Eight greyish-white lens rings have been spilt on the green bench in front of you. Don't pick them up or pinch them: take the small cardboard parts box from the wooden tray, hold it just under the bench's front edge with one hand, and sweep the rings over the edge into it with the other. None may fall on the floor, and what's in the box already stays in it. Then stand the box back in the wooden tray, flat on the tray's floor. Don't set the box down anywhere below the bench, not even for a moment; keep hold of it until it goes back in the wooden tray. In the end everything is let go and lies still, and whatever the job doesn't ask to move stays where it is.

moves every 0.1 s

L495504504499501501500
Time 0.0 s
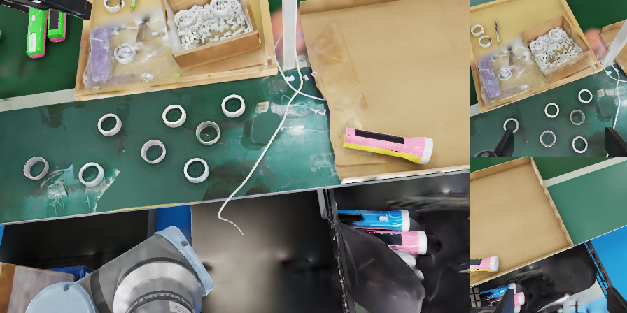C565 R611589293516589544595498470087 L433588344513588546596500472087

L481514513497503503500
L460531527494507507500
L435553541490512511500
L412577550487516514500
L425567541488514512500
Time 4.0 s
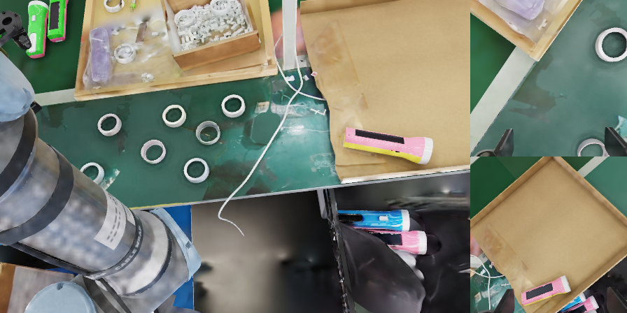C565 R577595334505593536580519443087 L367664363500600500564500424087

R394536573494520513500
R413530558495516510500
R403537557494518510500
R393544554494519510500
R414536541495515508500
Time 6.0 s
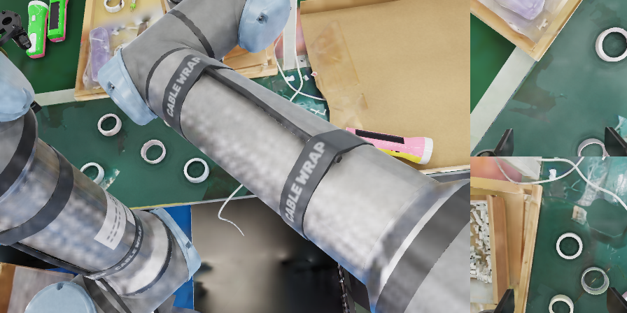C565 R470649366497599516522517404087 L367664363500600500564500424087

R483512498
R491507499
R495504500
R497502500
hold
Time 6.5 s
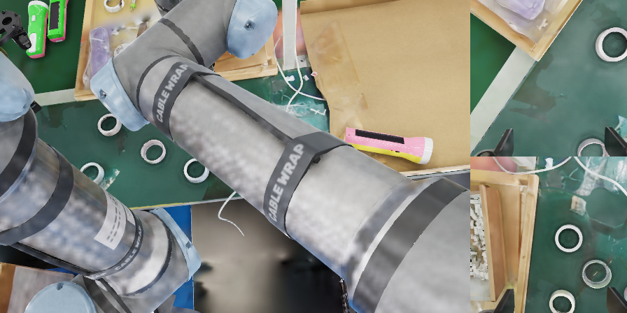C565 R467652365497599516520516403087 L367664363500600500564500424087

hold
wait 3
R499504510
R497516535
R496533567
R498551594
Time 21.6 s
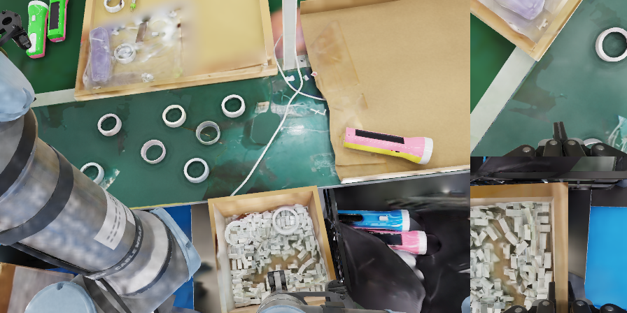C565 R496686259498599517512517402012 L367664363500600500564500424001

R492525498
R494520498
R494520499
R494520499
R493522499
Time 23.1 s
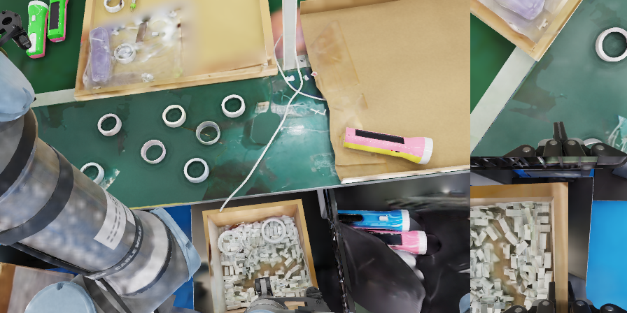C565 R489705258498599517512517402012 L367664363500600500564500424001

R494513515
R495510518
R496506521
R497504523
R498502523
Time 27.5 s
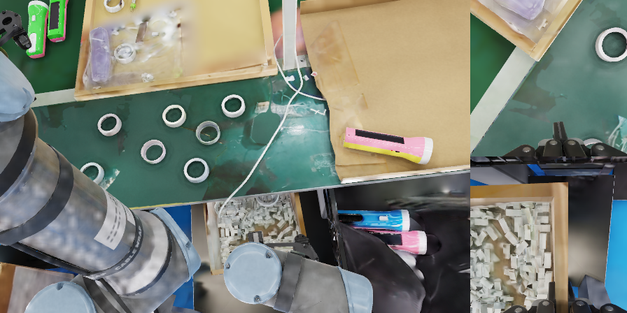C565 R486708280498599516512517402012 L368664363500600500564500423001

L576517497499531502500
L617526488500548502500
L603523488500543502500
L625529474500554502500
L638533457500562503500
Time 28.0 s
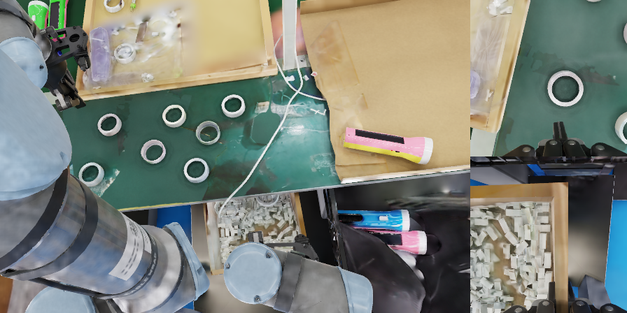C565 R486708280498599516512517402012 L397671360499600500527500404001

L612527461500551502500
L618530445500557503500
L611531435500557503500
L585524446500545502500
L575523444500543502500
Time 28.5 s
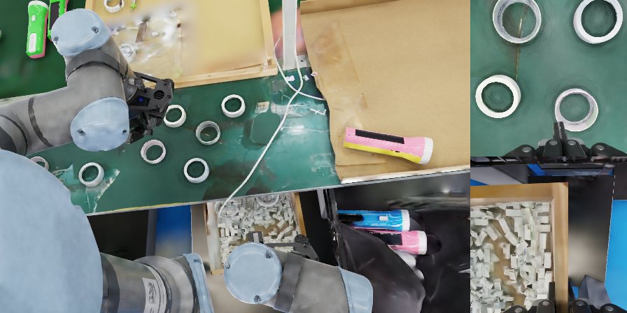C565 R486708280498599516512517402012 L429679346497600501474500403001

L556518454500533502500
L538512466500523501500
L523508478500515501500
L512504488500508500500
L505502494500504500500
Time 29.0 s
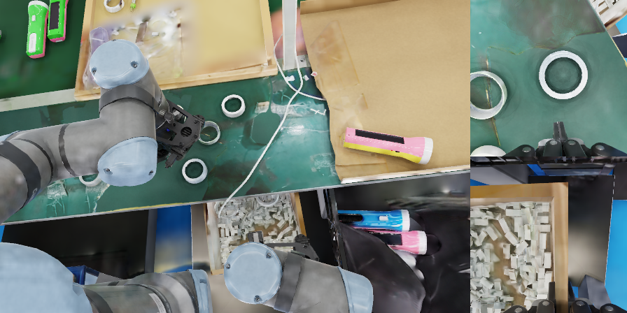C565 R486708280498599517512517402012 L443683335496600502449500414001

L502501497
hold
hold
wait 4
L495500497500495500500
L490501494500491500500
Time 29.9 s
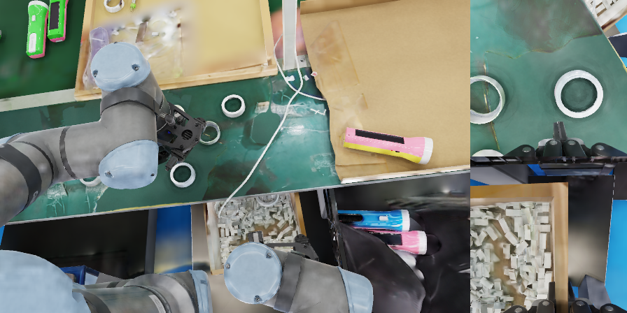C565 R486708280498599517512517402012 L443684334496600502449500414001

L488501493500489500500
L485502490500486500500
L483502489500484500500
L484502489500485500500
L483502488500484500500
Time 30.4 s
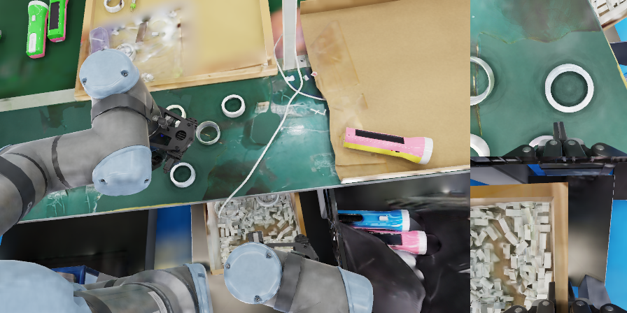C565 R486708280498599517512517402012 L438684332496600502461500408001

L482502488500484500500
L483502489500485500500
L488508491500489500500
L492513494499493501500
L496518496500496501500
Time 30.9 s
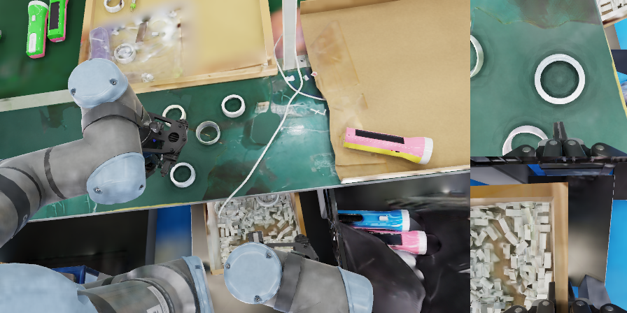C565 R486708280498599517512517402012 L435685329496600502473500404001

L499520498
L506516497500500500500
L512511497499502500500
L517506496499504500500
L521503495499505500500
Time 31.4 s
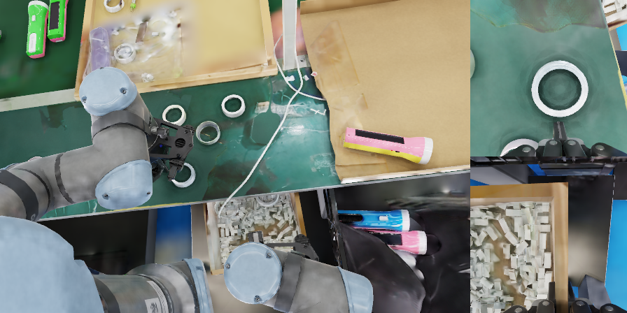C565 R486708280498599517512517402012 L437690328495600501473500404001

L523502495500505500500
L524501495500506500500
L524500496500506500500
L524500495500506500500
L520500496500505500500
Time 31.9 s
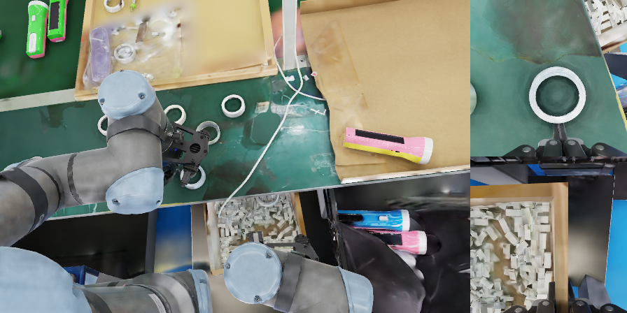C565 R486708280498599517512517402012 L444690327495600502467500405001

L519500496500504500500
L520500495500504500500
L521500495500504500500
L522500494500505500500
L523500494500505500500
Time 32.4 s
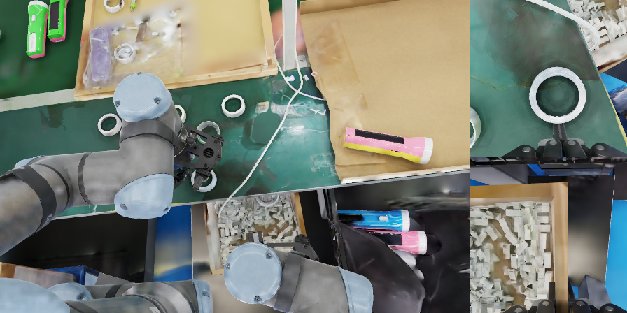C565 R486708280498599517512517402012 L449690325496600502464500407001

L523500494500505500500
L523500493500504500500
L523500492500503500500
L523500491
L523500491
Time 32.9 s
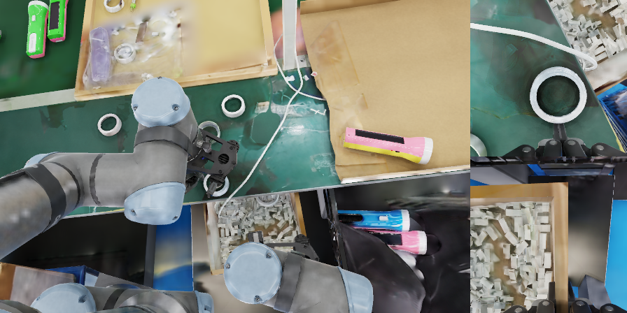C565 R486708280498599517512517402012 L457690323496600502459500409001

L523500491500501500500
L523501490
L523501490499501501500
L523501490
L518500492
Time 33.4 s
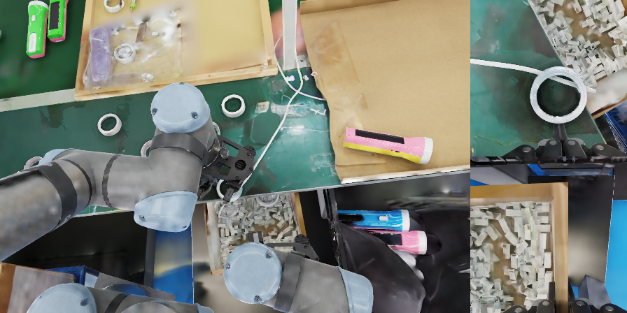C565 R486708280498599517512517402012 L464690320496600502459500409001

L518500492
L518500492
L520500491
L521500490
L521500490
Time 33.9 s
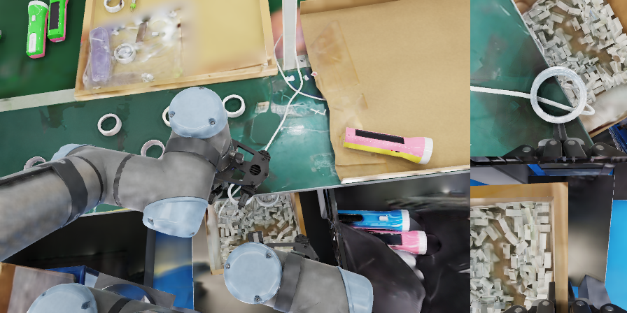C565 R486708280498599517512517402012 L469690317495600502458500409001

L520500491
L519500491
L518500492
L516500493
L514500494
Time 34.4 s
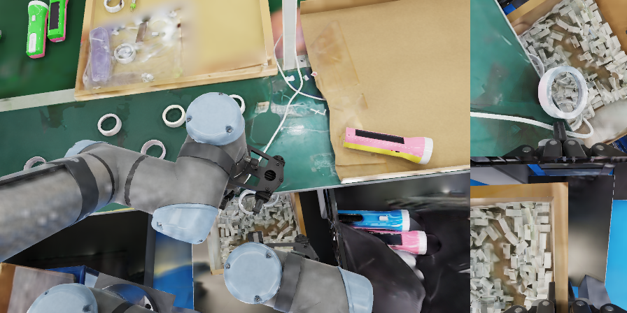C565 R486708280498599517512517402012 L475690314495600502458500409001

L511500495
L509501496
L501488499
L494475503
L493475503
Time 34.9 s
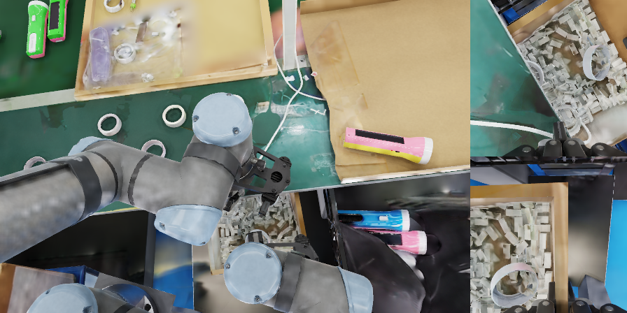C565 R486708280498599517512517402012 L477688313495600501458499409001

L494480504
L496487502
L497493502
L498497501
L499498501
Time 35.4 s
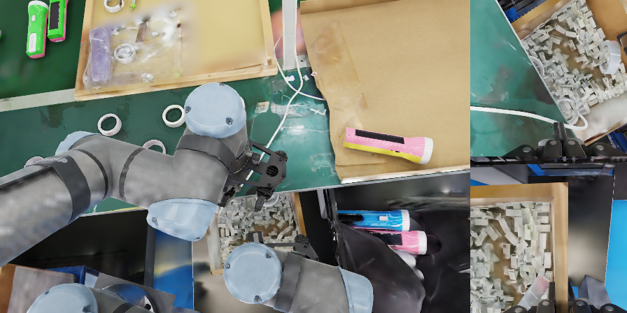C565 R486708280498599517512517402012 L476684314495600501458499409001

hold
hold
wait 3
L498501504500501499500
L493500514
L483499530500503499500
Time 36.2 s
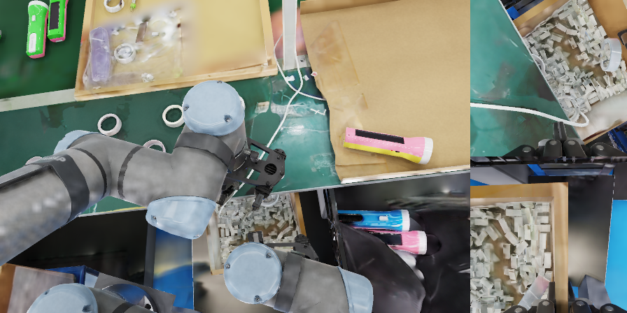C565 R486708280498599517512517402012 L475683315495600502458499409001

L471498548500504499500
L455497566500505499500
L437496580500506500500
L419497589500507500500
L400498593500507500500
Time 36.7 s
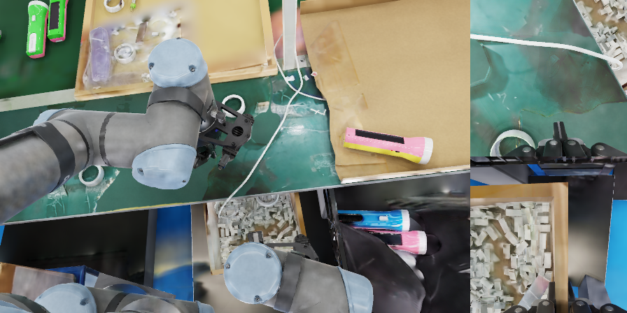C565 R486708280498599517512517402012 L461682335496600502453500412001

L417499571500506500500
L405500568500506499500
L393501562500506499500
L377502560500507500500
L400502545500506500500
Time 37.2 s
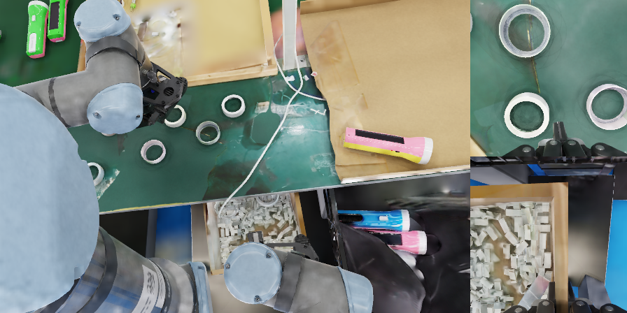C565 R486708280498599517512517402012 L430682357496600502447500415001

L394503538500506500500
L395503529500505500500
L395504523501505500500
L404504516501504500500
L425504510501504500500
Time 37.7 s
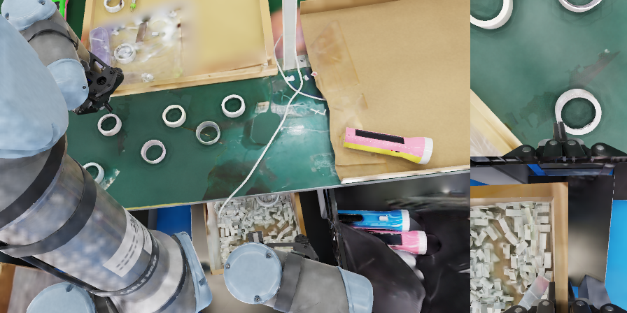C565 R486708280498599517512517402012 L400683366496600502443500418001

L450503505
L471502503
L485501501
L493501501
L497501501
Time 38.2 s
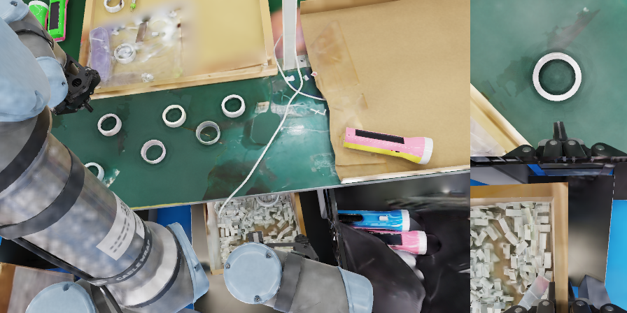C565 R486708280498599517512517402012 L390683367496600503441500419001

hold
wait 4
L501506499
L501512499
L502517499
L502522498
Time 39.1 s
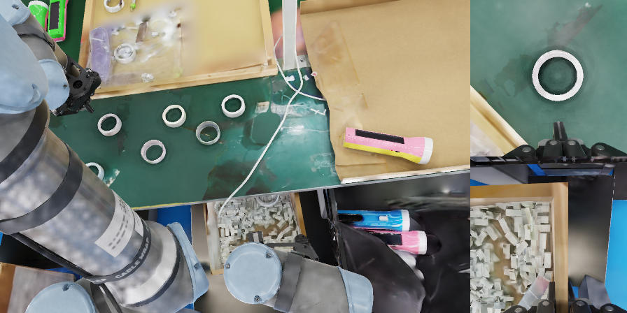C565 R486708280498599517512517402012 L390686367496600503441500419001

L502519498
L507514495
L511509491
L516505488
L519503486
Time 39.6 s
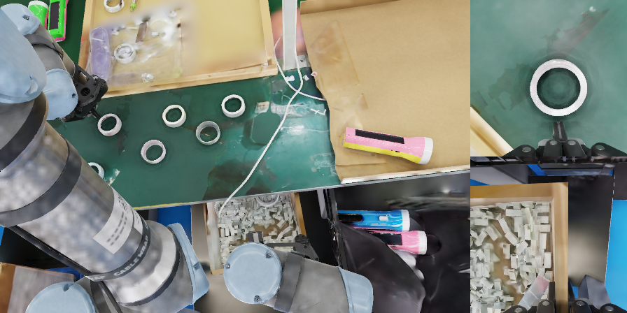C565 R486708280498599517512517402012 L392690366496600503441500419001

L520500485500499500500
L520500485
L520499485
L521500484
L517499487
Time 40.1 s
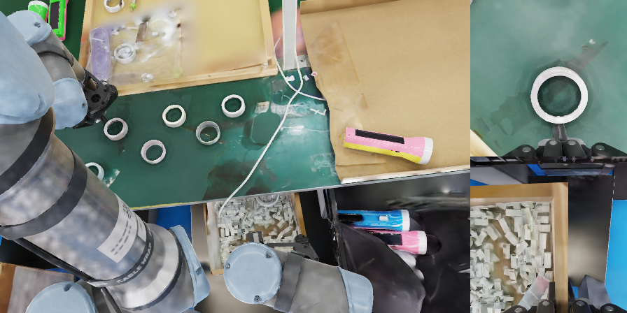C565 R486708280498599517512517402012 L398690361496600503442500419001

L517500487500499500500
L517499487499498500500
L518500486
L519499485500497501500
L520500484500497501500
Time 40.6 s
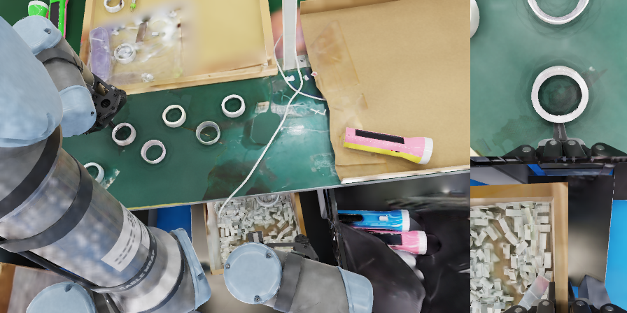C565 R486708280498599517512517402012 L403690358496600503443500418001

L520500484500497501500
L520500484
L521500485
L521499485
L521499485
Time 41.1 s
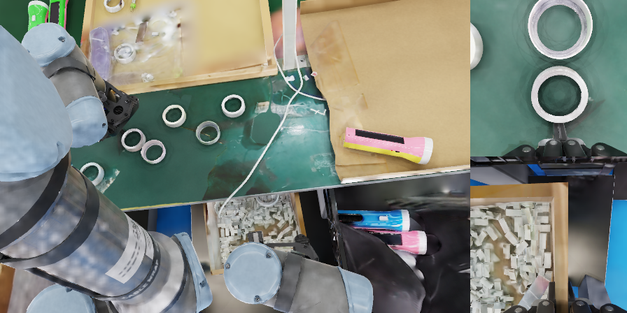C565 R486708280498599517512517402012 L409690353496600503445500417001

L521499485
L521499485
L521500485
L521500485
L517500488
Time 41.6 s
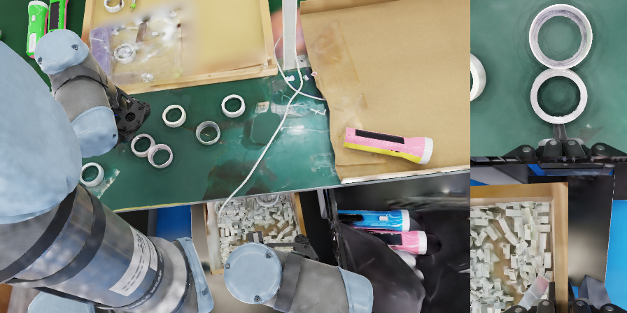C565 R486708280498599517512517402012 L415690349496600503445500416001

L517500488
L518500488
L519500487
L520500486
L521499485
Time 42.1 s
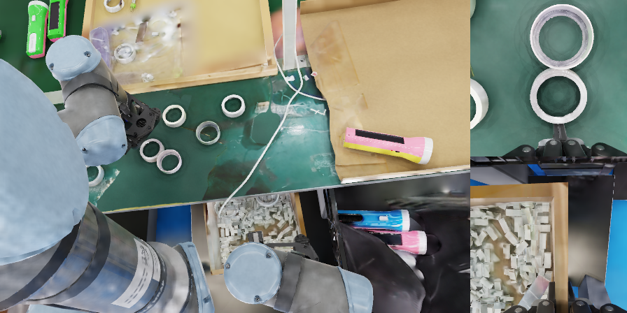C565 R486708280498599517512517402012 L421690346496600503445500416001

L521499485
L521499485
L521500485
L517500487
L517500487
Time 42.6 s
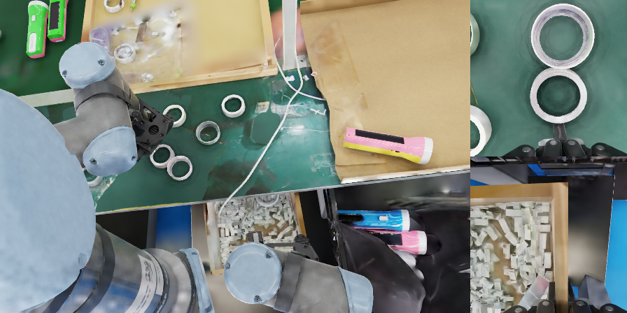C565 R486708280498599517512517402012 L427690342496600503445500416001

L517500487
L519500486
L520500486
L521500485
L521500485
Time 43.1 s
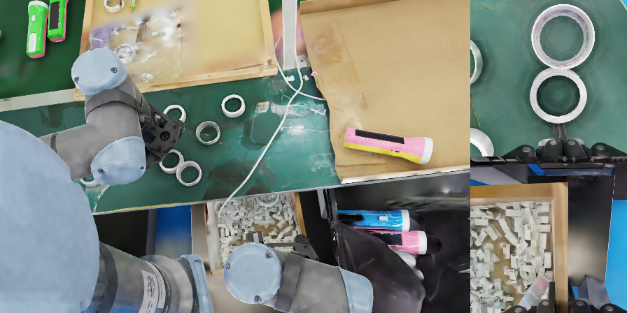C565 R486708280498599517512517402012 L432690338496600503445500416001

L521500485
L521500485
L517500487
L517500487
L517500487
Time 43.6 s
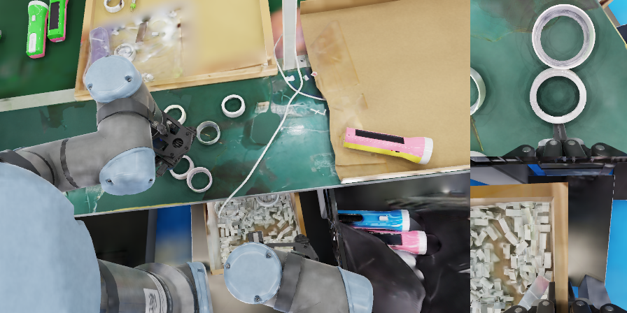C565 R486708280498599517512517402012 L438690334496600503445500416001

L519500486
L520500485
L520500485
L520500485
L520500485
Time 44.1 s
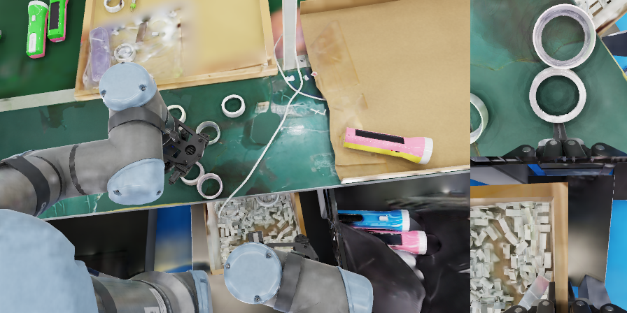C565 R486708280498599517512517402012 L444690331496600503445500416001

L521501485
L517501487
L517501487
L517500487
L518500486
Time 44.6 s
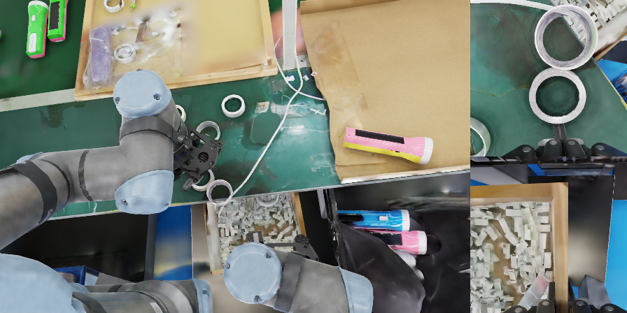C565 R486708280498599517512517402012 L449690327496600503445500416001

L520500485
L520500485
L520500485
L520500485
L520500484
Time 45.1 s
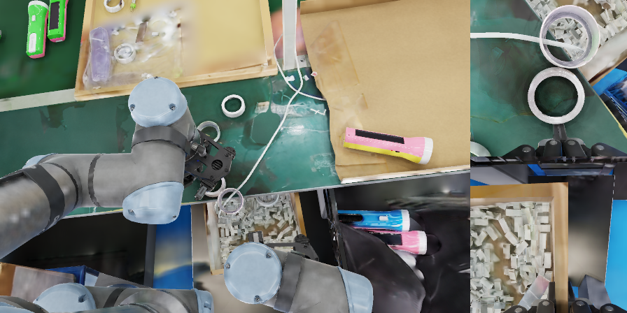C565 R486708280498599517512517402012 L455690323496600503445500416001

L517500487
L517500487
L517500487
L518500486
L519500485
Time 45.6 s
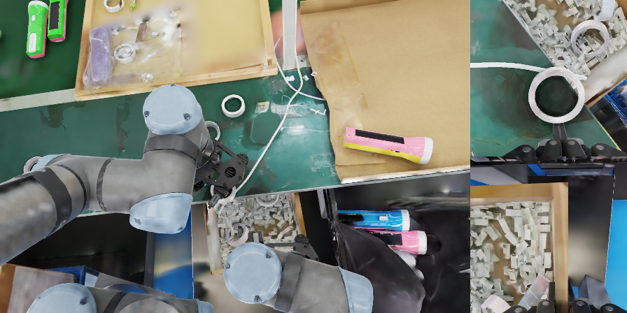C565 R486708280498599517512517402012 L461690320496600503445500416001

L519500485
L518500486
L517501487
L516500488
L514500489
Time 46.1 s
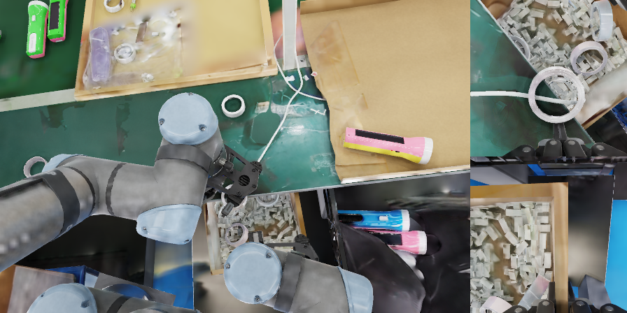C565 R486708280498599517512517402012 L466690316496600503445500416001

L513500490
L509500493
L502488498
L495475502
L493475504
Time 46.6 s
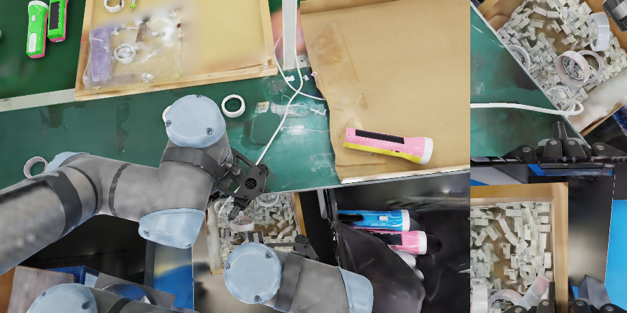C565 R486708280498599517512517402012 L469688314496600503445500416001

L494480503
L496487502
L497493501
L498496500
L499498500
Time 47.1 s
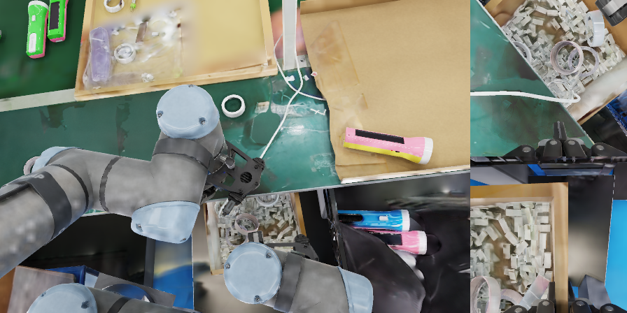C565 R486708280498599517512517402012 L467684315496600503445500416001

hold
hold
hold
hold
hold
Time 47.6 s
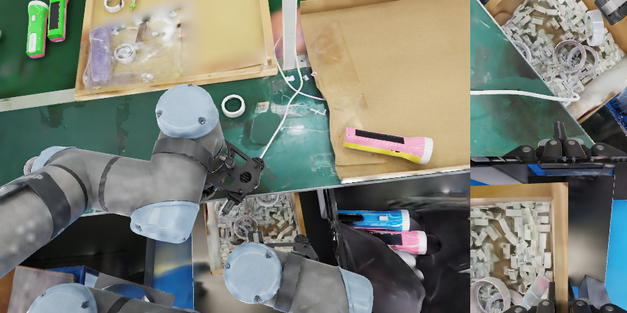C565 R486708280498599517512517402012 L467683315495600503445500416001

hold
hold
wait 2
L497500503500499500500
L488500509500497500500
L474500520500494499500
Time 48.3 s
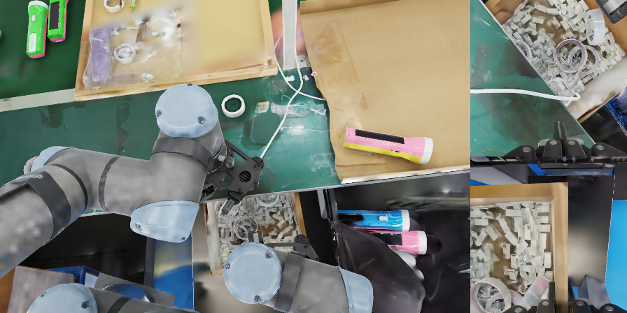C565 R486708280498599517512517402012 L466684316495600503446500416001

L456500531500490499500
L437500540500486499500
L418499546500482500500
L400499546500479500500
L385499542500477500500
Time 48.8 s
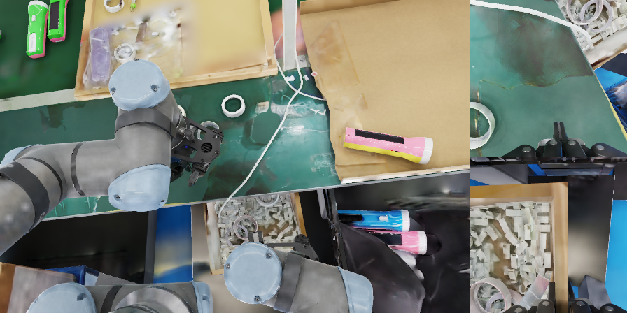C565 R486708280498599517512517402012 L447684327495600502459500409001

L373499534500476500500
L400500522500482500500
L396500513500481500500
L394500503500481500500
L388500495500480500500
